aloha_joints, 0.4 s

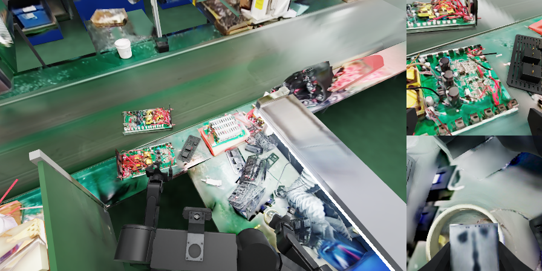R joints 53 59 -12 -133 -81 -49 16, 204 -419 56, 58 -14 -80, -44 -88 -17, 39. L joints -1 -5 1 112 6 1 -43, 448 221 96, 93 -2 -38, -1 -100 2, 99. Camera -86 -9 1227, 56 0 -83, 5 -100 3
[-0.020, -0.081, 0.025, 1.954, 0.108, 0.013, -0.755, 0.99, 0.922, 1.028, -0.218, -2.320, -1.416, -0.851, 0.278, 0.39]

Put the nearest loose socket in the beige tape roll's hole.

[-0.025, -0.080, 0.025, 1.952, 0.108, 0.013, -0.748, 0.99, 0.778, 1.066, -0.005, -2.313, -1.309, -1.019, 0.292, 0.28]
